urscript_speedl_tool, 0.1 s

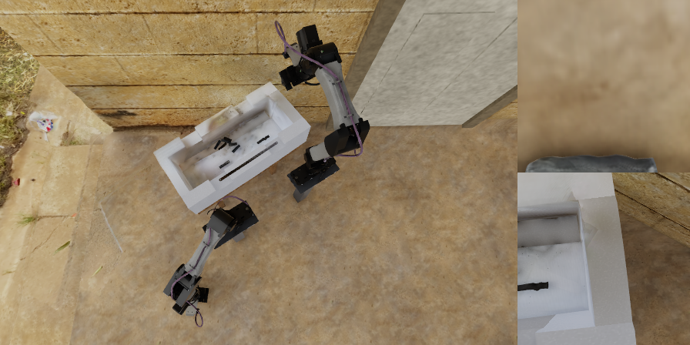R 131 836 654, -22 89 39, 87 -1 50, 87. L -324 1582 -146, -2 98 -18, -100 -1 6, 78. Camera 1585, 0 95 32, 100 0 0

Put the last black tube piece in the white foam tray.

speedl(in_tool([0.000, 0.000, 0.000, 0.00, 0.00, 0.00]), a=5) # right
rq_move(6) # right
speedl(in_tool([0.000, 0.000, 0.000, -0.01, -0.04, -0.01]), a=5) # left
rq_move(59) # left
